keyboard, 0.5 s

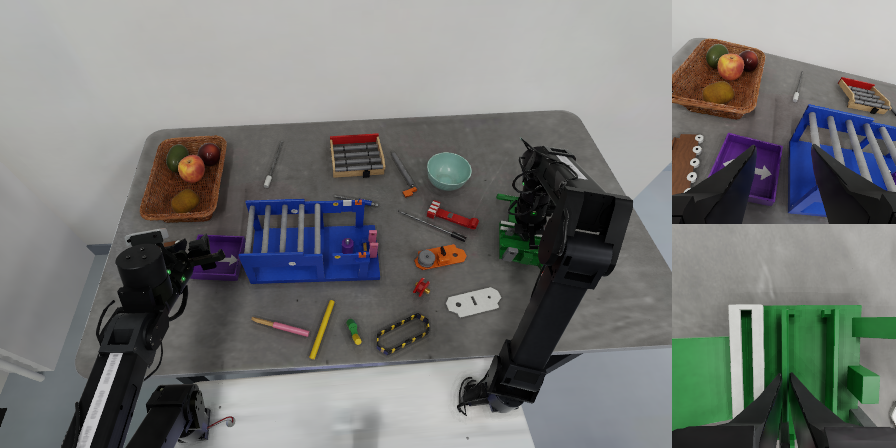R 446 801 510, 23 97 -6, -23 -1 -97, 5. L -285 641 401, 3 43 90, 97 -24 8, 41. Camera 865, -1 82 57, 100 1 0

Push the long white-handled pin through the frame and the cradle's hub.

R> a31 r11 w15 q9 x5 L> d8 r20 w48 k4 e3 j3 x1
